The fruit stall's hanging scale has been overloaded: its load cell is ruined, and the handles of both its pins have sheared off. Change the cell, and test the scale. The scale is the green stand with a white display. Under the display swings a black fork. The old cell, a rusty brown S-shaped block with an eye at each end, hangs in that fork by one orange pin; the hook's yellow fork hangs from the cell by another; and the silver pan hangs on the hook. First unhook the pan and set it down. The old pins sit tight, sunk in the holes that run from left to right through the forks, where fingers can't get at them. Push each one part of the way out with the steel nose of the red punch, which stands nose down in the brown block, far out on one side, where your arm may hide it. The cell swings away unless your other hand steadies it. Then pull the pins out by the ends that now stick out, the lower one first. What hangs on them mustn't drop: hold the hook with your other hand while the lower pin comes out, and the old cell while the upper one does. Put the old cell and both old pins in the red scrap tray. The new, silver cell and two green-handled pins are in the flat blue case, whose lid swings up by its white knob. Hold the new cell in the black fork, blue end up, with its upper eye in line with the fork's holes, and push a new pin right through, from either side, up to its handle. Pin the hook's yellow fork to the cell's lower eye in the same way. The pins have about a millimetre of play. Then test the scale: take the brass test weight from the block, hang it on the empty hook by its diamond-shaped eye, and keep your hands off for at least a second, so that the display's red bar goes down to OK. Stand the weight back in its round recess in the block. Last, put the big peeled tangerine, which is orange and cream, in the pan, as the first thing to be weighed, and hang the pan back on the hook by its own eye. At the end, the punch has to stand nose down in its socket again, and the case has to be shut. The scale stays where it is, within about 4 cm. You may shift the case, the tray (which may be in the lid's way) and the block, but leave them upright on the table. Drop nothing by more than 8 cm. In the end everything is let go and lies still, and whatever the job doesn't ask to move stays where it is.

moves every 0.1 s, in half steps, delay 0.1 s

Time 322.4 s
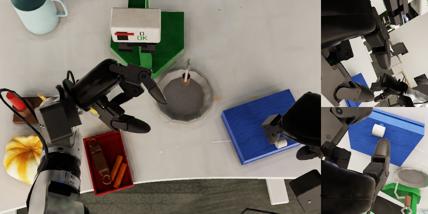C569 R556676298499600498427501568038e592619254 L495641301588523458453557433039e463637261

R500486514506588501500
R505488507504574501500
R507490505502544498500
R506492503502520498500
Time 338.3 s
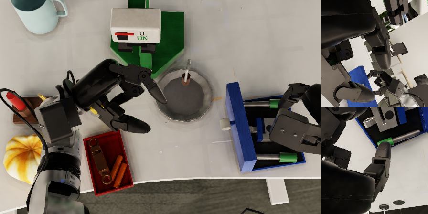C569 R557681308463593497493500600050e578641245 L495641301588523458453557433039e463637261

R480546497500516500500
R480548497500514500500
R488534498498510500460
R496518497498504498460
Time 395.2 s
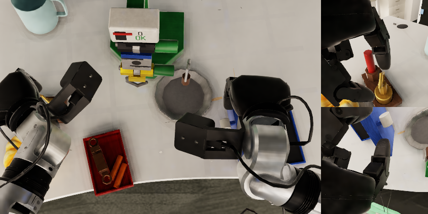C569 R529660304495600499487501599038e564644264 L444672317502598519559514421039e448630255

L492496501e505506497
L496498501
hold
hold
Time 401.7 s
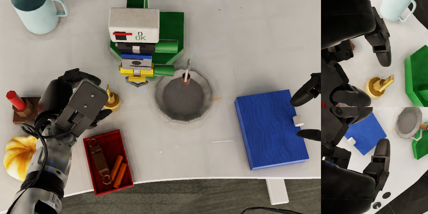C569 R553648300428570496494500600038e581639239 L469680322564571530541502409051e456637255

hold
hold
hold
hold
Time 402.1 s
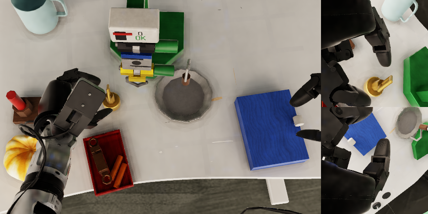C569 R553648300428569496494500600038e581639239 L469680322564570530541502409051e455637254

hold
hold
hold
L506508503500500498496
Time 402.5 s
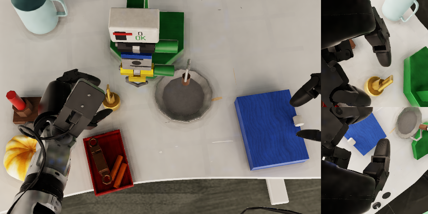C569 R553648300428569496494500600038e581639239 L469680322565570531541502409051e456638255

L515516506
L519524507498500498493
L521522507498502500495
L514516504500502502460
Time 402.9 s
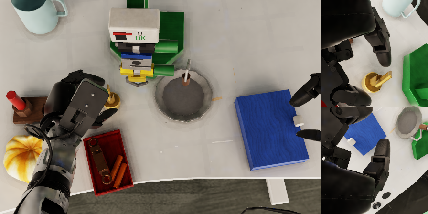C569 R553648300428569496494500600038e581639239 L472682323566568531543500410049e458638256

L508510501500502502460
L504504499500502502464
L506502499500504502481
L506500501500504502490
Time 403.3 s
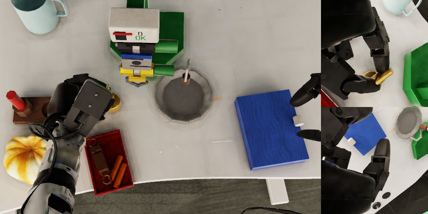C569 R553648300428569496494500600038e581639239 L472684323566568531543500410013e460638257

L506500501500504502490
L514480500500508498490
L522458499501510492490
L544456501505520481490
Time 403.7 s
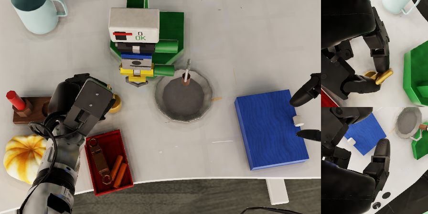C569 R553648300428569496494500600038e581639239 L473682323566569528540499408014e460638257

L566464504507526471490
L577472500507530465490
L573470497509532465490
L571460489509530465490
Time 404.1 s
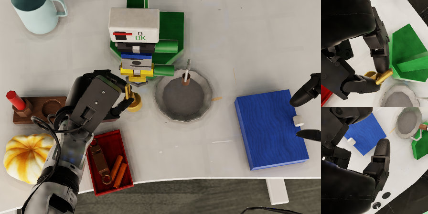C569 R553648300428569496494500600038e581639239 L486678322581556516523495403014e461639257

L569456484509528467490
L550462487508520475490
L546450491508518477490
L544438491508516477490
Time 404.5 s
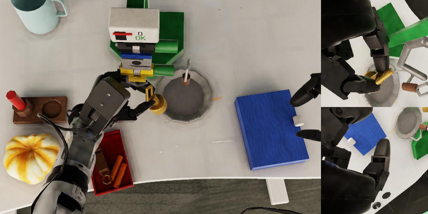C569 R553648300428569496494500600038e581639239 L495673319590544505508495400014e462639257

L533424493507512483490
L516420498504506488490
L506442503503500494490
L507464505503500492490
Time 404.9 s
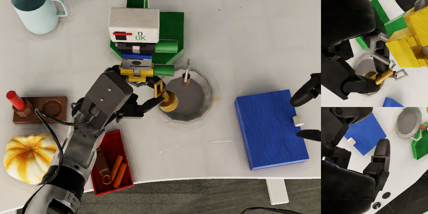C569 R553648300428569496494500600038e581639239 L498663318592539501503496400014e459639256

L505482505503498494490
L501486504503498494490
L501486504503498494490
L501486504503498494490
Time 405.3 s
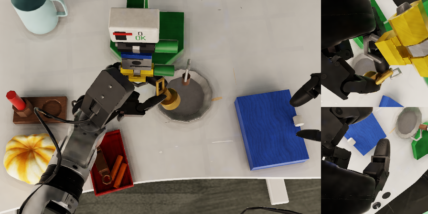C569 R553648300428569496494500600038e581639239 L499662318592538501503496400014e458638255

L501490504
L500494502
hold
hold
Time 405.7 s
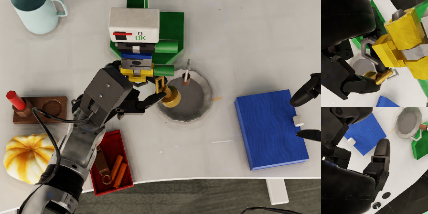C569 R553648300428569496494500600038e581639239 L499661318593537502503497400014e458638255

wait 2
L490498502506494499490
L477498507512486500490
L469498507510488502490
L465498507506494503490
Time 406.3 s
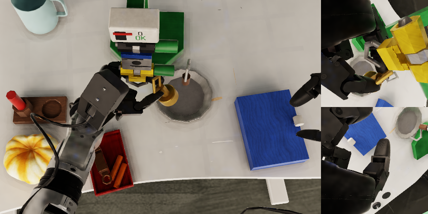C569 R553648300428569496494500600038e581639239 L496661319593535508509501400014e457639254

L467508503504498513490
L469518503502498525490
L471522504503500531490
L473524502501500535490
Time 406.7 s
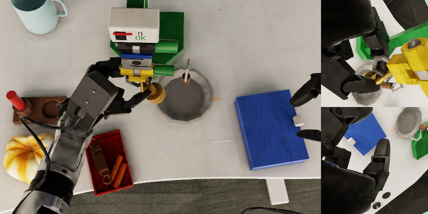C569 R553648300428569496494500600038e581639239 L491662319590543510510503401014e456638254

L482524501501500535490
L486526502501498535490
L492526501501500533490
L492524501503500533490
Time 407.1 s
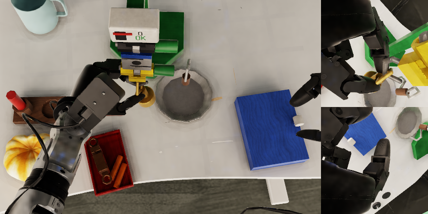C569 R553648300428569496494500600038e581639239 L489666319581557511509506401014e454637254

L490518500502500525490
L492514501500500516490
L492510501498498510539
L492508501497498508539
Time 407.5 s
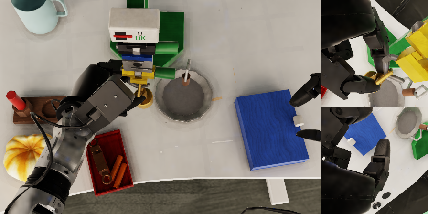C569 R553648300428569496494500600038e581639239 L489667319576564511508508401016e454636254

L492508499497498506532
L490510498497498506521
L482498497499500504514
L472488496497500504510
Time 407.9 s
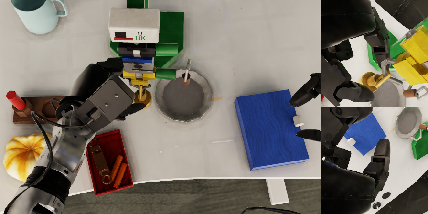C569 R553648300428569496494500600038e581639239 L488667319575565511508508401040e453636254

L468478495498500502508
L472474498498498498506
L482482499499498496506
L490492498499498496505
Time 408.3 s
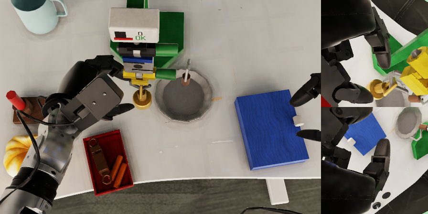C569 R553648300428569496494500600038e581639239 L483664319574567511507508401043e450634253

L496498497498498498505
L496498499500498498505
L498498500500498498505
L496500501500498498505
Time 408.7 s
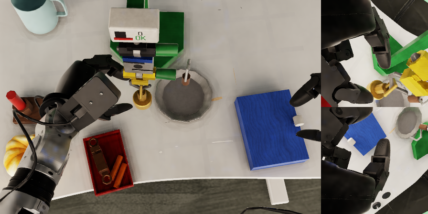C569 R553648300428569496494500600038e581639239 L483664319574567510507508401043e450634253

L498500502500498498505
L498500500500498498505
L500500500500500500505
L500500500500500500505
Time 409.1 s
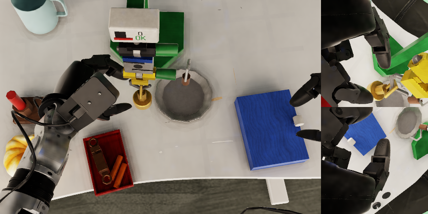C569 R553648300428569496494500600038e581639239 L482664319574566511508508401043e450634253

L502500500500500500505
L500498500500500500505
L502498500500500500505
hold
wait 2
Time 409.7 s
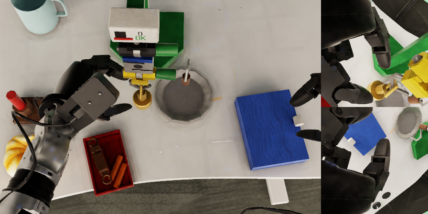C569 R553648300428569496494500600038e581639239 L482664319574566511508508401043e450634253

L514510502
L528522502
L538534502
L538536502
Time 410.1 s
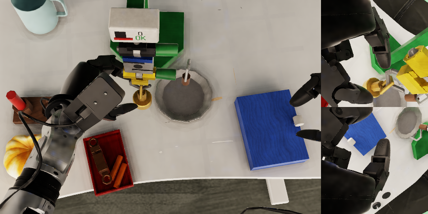C569 R553648300428569496494500600038e581639239 L486666319576564511509507401043e452635254

L524526502501502504460
L512514500501502504460
L502508498501502504466
L504504499500502502484
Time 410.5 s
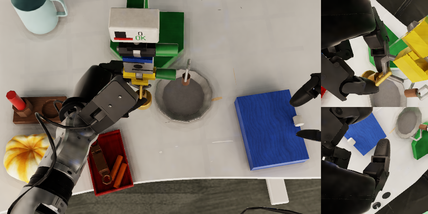C569 R553648300428569496494500600038e581639239 L489669320575565512509508401014e455637255

L504504499500502502490
L502504498500502502490
L505492497499502492490
L505480497497502479490
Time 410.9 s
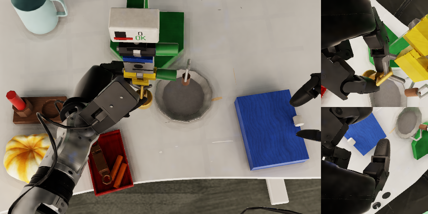C569 R553648300428569496494500600038e581639239 L489669319575565511508508401014e455637254

L506470499497502469490
L504464499497500465490
L508470499499498467490
L514472500499498467490
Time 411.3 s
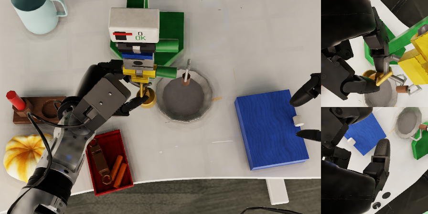C569 R553648300428569496494500600038e581639239 L490666318584553509509503400014e455637254

L520470503501500466490
L520470501499500465490
L518474501500500476490
L520476501502500486490
